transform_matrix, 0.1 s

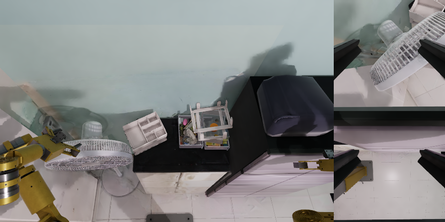R 276 -537 433, 26 -2 -97, 0 -100 2, 91. L 400 459 438, 53 0 -85, -51 -80 -32, 91. Camera 57 56 1273, 50 -2 -87, -1 -100 1
right matrix: 0.965 -0.004 0.261 0.276 0.000 -1.000 -0.016 -0.537 0.261 0.015 -0.965 0.433; gripper: 0.091
left matrix: 0.672 -0.513 0.534 0.400 -0.606 -0.796 -0.003 0.459 0.427 -0.321 -0.845 0.438; gripper: 0.091

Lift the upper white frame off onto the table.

right matrix: 0.963 -0.013 0.269 0.277 -0.009 -1.000 -0.019 -0.534 0.269 0.016 -0.963 0.435
